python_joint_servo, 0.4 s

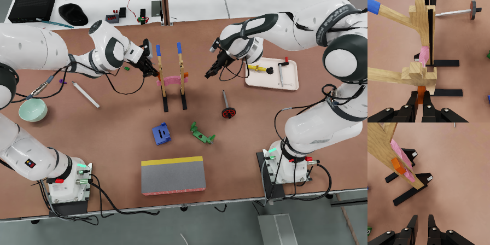R joints 1 3 31 -140 57 148 -76, 416 -190 152, 0 53 -85, 87 -41 -26, 19. L joints -41 6 -4 -131 -45 153 80, 410 81 202, 3 -51 -86, -100 -6 0, 12. Camera -264 -18 1050, 42 -2 -91, -8 -100 -1
right.servo_j([0.022, 0.059, 0.532, -2.448, 0.987, 2.591, -1.335])
right.gripper.move(0.019)
left.servo_j([-0.713, 0.098, -0.076, -2.295, -0.786, 2.671, 1.398])
left.gripper.move(0.012)

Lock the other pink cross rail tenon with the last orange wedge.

right.gripper.move(0.020)
left.servo_j([-0.714, 0.124, -0.083, -2.299, -0.819, 2.699, 1.431])
left.gripper.move(0.000)
